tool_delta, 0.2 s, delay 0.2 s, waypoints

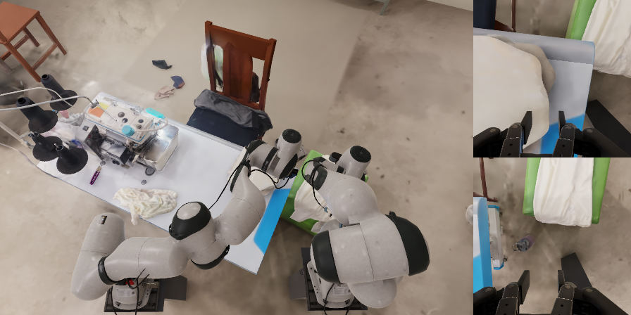R 372 1172 438, -3 100 1, 91 3 -41, 39. L 178 1227 534, 0 100 -1, 95 0 -32, 38. Camera 1288, -2 89 46, 100 2 0

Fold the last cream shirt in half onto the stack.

R500500500501500501499 L499500496499500500501
